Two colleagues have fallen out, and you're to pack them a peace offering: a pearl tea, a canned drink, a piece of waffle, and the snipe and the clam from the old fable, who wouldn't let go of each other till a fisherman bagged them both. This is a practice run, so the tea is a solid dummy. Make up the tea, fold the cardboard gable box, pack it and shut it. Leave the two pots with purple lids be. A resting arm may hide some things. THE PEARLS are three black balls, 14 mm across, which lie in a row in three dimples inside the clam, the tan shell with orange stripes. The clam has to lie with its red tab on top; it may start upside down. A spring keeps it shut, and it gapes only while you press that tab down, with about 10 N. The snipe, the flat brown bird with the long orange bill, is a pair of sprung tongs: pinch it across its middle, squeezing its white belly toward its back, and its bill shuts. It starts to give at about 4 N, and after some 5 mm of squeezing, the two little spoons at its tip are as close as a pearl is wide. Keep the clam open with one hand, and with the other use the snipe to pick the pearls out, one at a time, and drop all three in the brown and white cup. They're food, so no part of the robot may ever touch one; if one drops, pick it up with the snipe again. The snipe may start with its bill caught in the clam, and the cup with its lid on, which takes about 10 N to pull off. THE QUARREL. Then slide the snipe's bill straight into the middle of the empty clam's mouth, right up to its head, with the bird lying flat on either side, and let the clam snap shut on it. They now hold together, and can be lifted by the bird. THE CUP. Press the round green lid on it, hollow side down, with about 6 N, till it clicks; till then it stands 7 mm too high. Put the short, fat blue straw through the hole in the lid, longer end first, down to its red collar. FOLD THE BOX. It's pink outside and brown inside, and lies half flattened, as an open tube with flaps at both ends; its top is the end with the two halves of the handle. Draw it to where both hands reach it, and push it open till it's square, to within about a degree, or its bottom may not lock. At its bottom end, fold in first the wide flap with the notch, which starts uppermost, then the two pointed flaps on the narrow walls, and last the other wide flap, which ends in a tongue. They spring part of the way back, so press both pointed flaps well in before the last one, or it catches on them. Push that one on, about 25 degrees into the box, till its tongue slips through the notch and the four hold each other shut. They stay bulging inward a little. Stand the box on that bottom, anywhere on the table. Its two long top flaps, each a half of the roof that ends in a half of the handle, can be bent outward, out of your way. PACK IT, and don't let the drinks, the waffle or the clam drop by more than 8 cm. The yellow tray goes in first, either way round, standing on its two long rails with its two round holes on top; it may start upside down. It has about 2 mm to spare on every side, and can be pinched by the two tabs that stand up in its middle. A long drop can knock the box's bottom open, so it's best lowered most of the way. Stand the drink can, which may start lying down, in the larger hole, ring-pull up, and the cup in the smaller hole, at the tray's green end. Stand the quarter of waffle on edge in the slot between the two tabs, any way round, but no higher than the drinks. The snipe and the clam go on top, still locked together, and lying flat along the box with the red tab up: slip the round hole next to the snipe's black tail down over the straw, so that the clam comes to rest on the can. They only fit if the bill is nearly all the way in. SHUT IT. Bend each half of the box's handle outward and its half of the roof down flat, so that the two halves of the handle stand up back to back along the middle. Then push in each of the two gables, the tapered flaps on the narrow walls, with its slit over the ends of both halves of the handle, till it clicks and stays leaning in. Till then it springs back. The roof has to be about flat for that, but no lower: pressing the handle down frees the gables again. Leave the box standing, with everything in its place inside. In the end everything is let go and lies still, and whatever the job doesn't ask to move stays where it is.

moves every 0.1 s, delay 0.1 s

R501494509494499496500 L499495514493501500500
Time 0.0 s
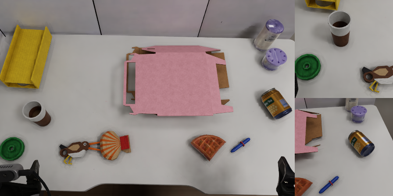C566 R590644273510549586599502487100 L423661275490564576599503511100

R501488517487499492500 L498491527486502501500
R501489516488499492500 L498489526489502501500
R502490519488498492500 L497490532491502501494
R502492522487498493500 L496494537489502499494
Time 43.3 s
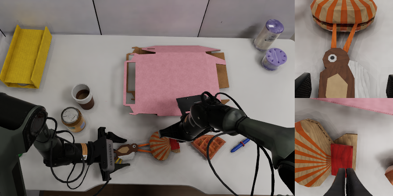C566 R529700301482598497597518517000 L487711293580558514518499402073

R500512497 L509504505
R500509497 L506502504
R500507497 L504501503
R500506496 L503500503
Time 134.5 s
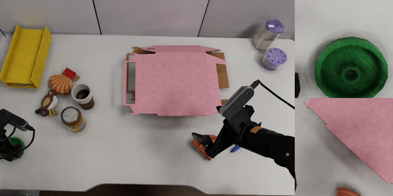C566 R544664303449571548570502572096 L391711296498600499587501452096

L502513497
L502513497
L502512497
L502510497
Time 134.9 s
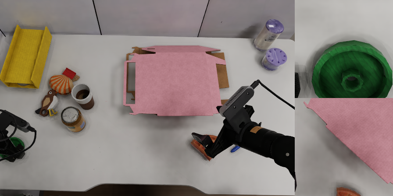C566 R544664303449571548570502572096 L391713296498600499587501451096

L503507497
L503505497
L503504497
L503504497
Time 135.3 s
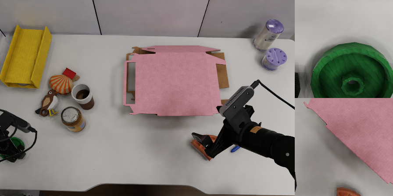C566 R544664303449571548570502572096 L391715296498600499587501451096

L503504497
L503504497
L503504497
L502504497
L501503498
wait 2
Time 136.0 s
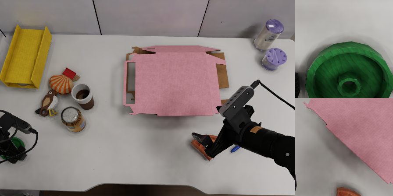C566 R544664303449571548570502572096 L391715295499600499587501451096

hold
R496500499494504504500 L500500500500500500470
R492500498488507508500 L500500500500500500470
R489499497484510512500 L501485503501499501483
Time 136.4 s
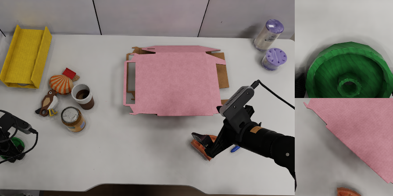C566 R544664303449571548571504570096 L391716295499600499587501451080

R487497497483510513500 L503471507503499503490
R489497497487506510500 L502471507503499503490
R489496497487506510500 L507475518508497506490
R488496497485507511500 L510479528514496509490
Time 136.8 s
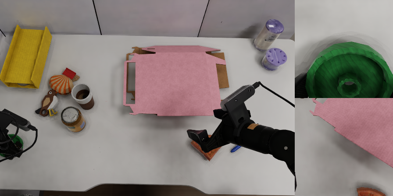C566 R541664302444572542576524560096 L392710297497600502588504453077

R486495498482509512500 L516478536519495510490
R486495498481510512500 L519477539522495509490
R489496498486507509500 L514482529517496506490
R489496497486506509500 L516481528518496504490
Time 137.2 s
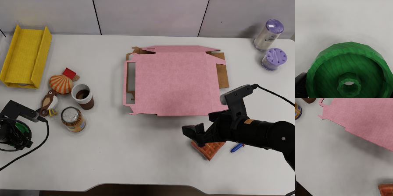C566 R537664302440572535578543546096 L398705306488598518589519459077

R488494497486506509500 L520479529520497502490
R490494498488505508500 L517480525517498502490
R490494498487506508500 L520478525519498501490
R489494498485507509500 L525476525520497499490
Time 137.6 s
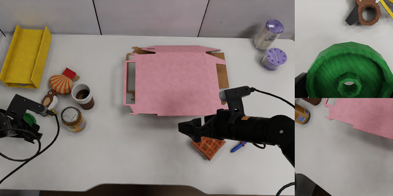C566 R534663301436571530577555533096 L404701314485593534590527466077

R490495498487506508500 L522478522518498499490
R489494498486506508500 L525476521518499496490
R488493498485506509500 L529473521520500494490
R490493498487505508500 L526475518517500494490
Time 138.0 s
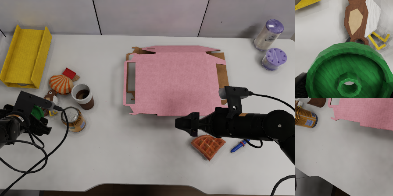C566 R532663302434570526575563521096 L411697318486587547591530472077

R489493498486505508500 L529474517518501491490
R489492498485506509500 L532472516518501489490
R490493498486505508500 L528475513516501490490
R489492498485505508500 L530473508515502489490
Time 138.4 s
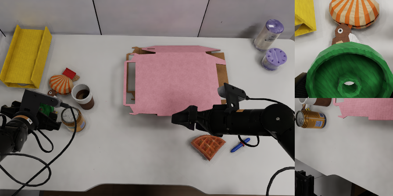C566 R528661302429567521569572503096 L421690323494578563594526478077

R488491499484506508500 L534470503515503487490
R490491499487505507500 L529474501513502489490
R489491498485505508500 L531473500512504487490
R488490498484505509500 L534471499512506484490
